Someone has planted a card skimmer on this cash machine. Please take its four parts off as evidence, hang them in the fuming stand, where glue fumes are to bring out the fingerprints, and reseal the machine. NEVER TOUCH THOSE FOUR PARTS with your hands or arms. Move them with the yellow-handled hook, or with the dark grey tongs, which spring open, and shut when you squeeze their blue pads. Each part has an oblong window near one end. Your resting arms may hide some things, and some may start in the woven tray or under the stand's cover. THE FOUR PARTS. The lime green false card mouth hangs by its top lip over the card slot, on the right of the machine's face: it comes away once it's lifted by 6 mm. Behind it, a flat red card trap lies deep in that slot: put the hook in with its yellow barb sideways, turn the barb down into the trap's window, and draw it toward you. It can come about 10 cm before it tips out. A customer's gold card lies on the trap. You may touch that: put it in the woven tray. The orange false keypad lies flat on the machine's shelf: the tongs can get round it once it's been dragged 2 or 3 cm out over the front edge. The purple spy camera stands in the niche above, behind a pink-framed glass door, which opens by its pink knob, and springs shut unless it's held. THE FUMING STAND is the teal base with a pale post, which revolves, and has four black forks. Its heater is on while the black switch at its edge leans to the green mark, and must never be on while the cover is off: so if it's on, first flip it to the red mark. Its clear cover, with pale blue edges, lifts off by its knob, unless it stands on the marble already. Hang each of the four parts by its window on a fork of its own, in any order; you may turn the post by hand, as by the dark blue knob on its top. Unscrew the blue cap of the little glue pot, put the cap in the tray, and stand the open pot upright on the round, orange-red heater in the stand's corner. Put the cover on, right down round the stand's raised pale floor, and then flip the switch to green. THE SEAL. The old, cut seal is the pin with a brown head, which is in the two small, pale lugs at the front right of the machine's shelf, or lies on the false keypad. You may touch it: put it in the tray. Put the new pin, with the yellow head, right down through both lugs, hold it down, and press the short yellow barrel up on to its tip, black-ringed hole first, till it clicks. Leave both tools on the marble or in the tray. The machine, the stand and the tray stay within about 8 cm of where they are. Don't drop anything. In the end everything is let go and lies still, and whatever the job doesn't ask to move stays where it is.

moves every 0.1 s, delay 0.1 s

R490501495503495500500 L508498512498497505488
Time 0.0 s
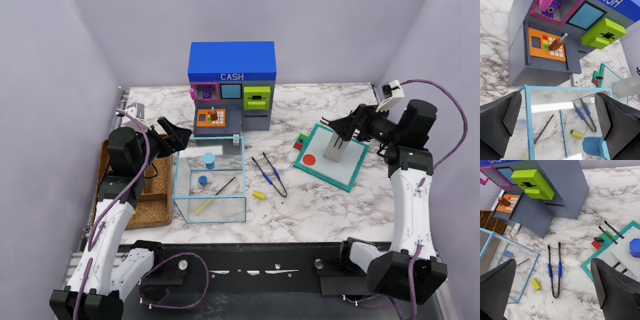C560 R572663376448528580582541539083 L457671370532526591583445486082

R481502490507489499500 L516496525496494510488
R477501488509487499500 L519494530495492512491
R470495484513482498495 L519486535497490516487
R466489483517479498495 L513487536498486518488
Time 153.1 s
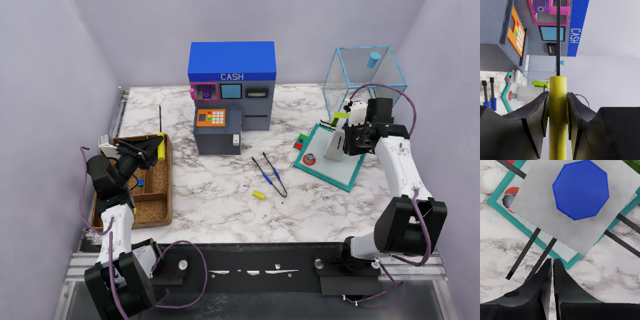C560 R588705377488585551597500524002 L443676370543503590500400503018

R498490501503503500500
R500490501504503500500
R503483499504502500500
R506475497504501500500
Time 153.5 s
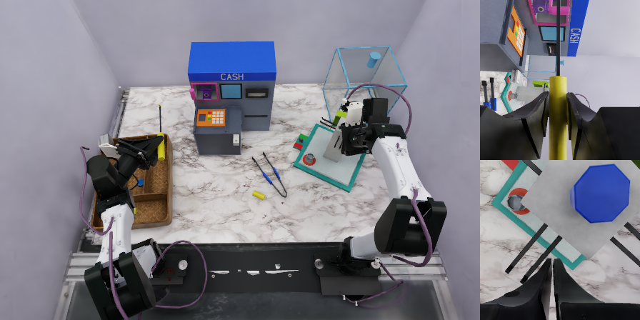C560 R586705377488585551598500522002 L443676370543503590500400503018

R508466496503501500500
R508458495
R507445496503500500500
R504441495
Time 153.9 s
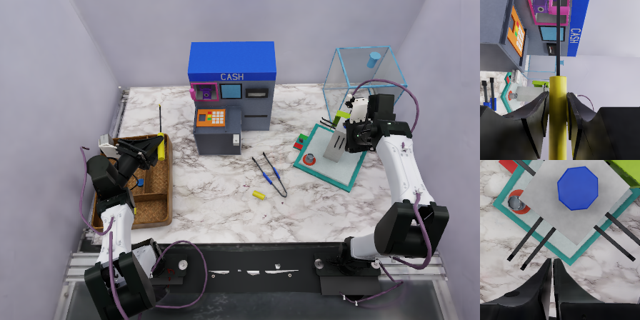C560 R588698377490584553598500519002 L443676370543503590500400503018

R501456493
R499476492498498501500
R498497491495497501500
R498503492495498501500
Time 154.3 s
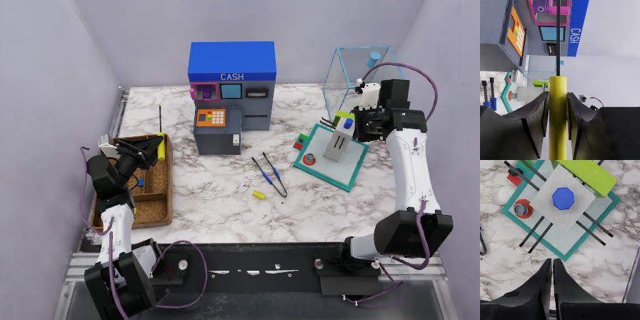C560 R589685377491582557598498519002 L443676370543503590500400503018

R499500496497498501500
R499497498
R499496499
R499495501
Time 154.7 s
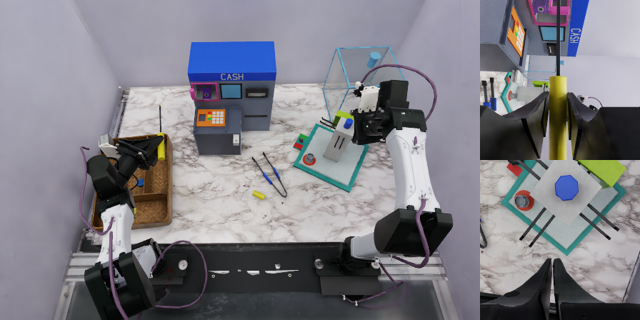C560 R589686375490584553598499520002 L443676370543503590500400503018

R499496501
R499497501
hold
hold
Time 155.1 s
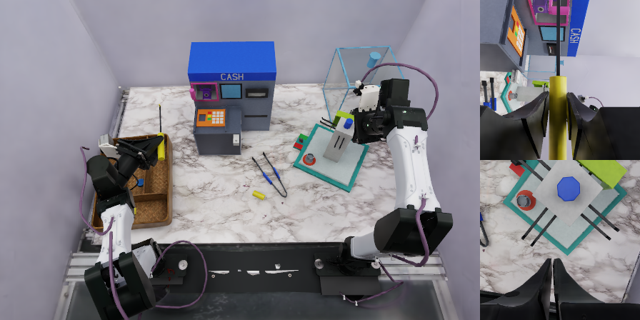C560 R589685375489584553598500521002 L443676370543503590500400503018

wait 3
R486499504503499501506
R471498508506497502506
R459496512509497504505
R465497510508498503500
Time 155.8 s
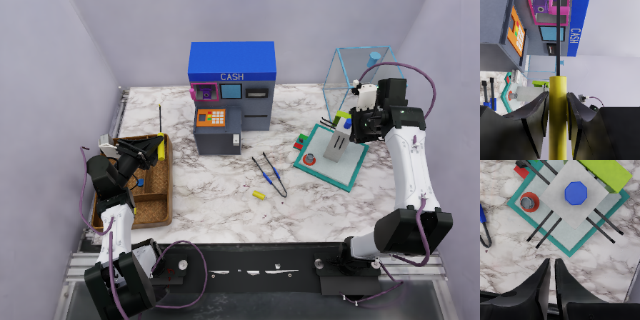C560 R585685377486583554597500524005 L443676370543503590500400503018

R468498509509500503505
R469497510510502503505
R461497512511501504500
R468496510509501503500
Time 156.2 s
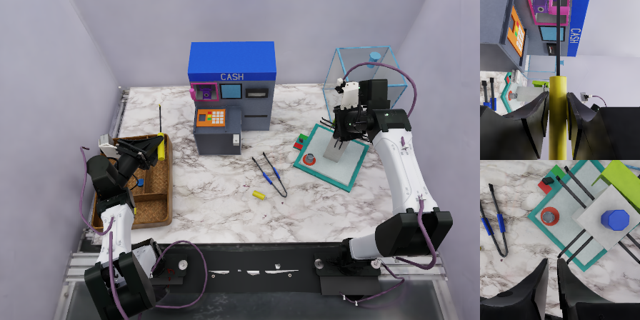C560 R573684379481579559596502529009 L443676370543503590500400503018

R469495512510502503500
R470495513511503503500
R462497514511502504500
R470498511509501503500
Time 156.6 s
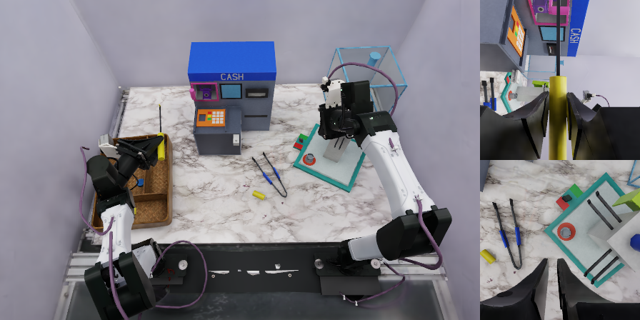C560 R562683382476574563595503532010 L443676370543503590500400503018

R470496513510502504507
R470497516511503504507
R461499517511502504505
R468501513508501503500
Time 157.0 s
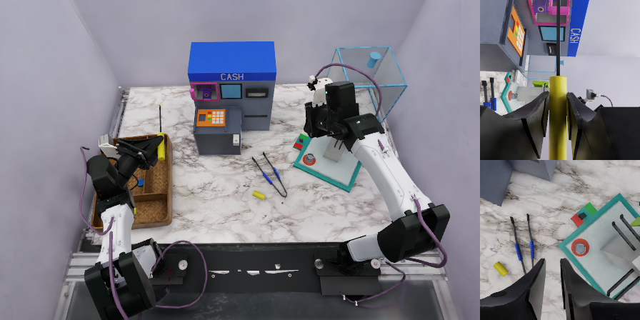C560 R551681385471567568593504536016 L443676370543503590500400503018

R468502515508502504500
R469502517509503504500
R461500518511502505500
R467502514509501504500
